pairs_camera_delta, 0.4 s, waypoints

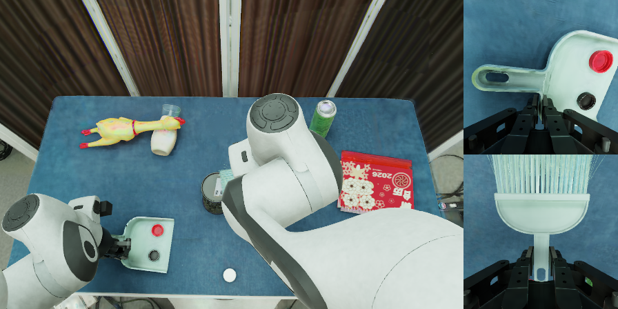R 108 56 751, 15 35 92, -18 -91 37, 19. L -278 251 810, 21 48 85, 97 -20 -13, 5. Camera 873, -1 -38 -93

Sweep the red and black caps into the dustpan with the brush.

R: position x=+52 y=+39 z=-5 rotation rx=+0.4 ry=+0.4 rz=+9.0 grip=-19 | L: position x=+0 y=-1 z=+1 rotation rx=+0.2 ry=+0.3 rz=+0.5 grip=-4
